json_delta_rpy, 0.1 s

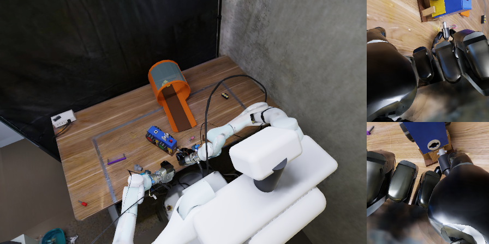R 375 53 48, 81 -13 -58, 28 -77 57, 18, tips 37 -143 241, 38 -170 241, 32 -137 143, 51 -142 133, 63 -143 118. L 320 198 69, 70 -15 -69, -21 -98 0, 60, tips -48 131 237, -49 203 237, -17 148 143, 1 156 132, 19 160 122. Camera -127 333 1249, 48 -28 -83, -50 -86 0

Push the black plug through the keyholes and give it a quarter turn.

{"right": {"position": {"x": 0.0, "y": 1.6, "z": 0.4}, "rotation": {"roll": -1.7, "pitch": -0.8, "yaw": 0.0}, "grip": 0.00}, "left": {"grip": 0.67}}
